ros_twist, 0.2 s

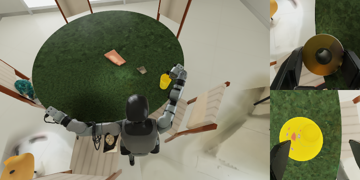R 398 -256 178, 37 -14 -92, -64 -76 -14, 81. L 91 557 139, 24 50 -83, 88 -48 -3, 47. Camera -175 7 1029, 48 3 -88, 1 -100 -2

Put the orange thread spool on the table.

right_twist: {linear: {x: 0.000, y: 0.000, z: 0.000}, angular: {x: 0.00, y: 0.00, z: 0.00}}
right_gripper: {position: 0.082}
left_twist: {linear: {x: 0.163, y: -0.106, z: 0.022}, angular: {x: -0.20, y: 0.10, z: -0.46}}
left_gripper: {position: 0.003}
